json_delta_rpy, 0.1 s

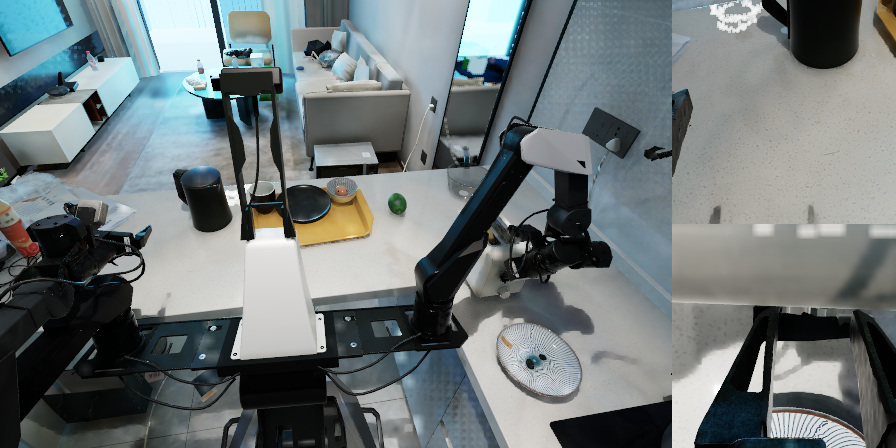R 84 -582 118, 44 2 -90, 8 -100 1, 31. L 148 329 282, 97 -3 -24, -6 -99 -11, 101. Camera -445 -89 777, 75 -6 -65, -8 -100 1

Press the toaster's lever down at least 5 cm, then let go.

{"right": {"position": {"x": 0.0, "y": 0.0, "z": -2.8}}}
